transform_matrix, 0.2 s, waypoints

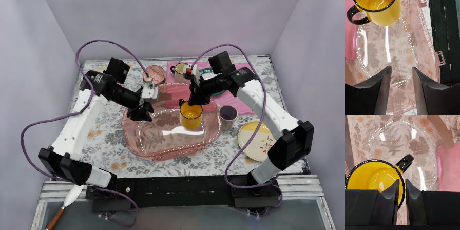R 283 -39 263, 10 80 -59, 98 -19 -9, 7. L 205 108 298, -6 -78 -62, -100 8 -1, 32. Camera -208 18 982, 51 1 -86, -1 -100 -2
right matrix: 0.180 0.979 0.100 0.283 0.571 -0.187 0.799 -0.039 0.801 -0.086 -0.592 0.263; gripper: 0.007
left matrix: -0.058 -0.996 -0.060 0.205 -0.619 0.084 -0.781 0.108 0.783 -0.008 -0.622 0.298; gripper: 0.032

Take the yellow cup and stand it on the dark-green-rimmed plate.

right matrix: 0.302 0.907 0.293 0.346 0.514 -0.414 0.751 -0.070 0.803 -0.077 -0.592 0.286; gripper: 0.000
left matrix: -0.055 -0.996 -0.069 0.205 -0.626 0.088 -0.775 0.108 0.778 0.000 -0.629 0.298
